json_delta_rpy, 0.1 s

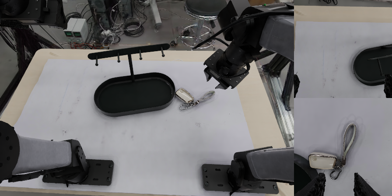R 259 -169 119, 19 6 -98, -69 -71 -18, 33. L 274 275 309, 49 1 -87, 0 -100 -1, 94. Camera -78 11 561, 52 5 -85, 5 -100 -3

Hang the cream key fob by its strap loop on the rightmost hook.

{"right": {"position": {"x": 0.1, "y": 0.7, "z": -3.0}, "rotation": {"roll": 0.2, "pitch": 0.5, "yaw": -0.6}, "grip": 0.34}}
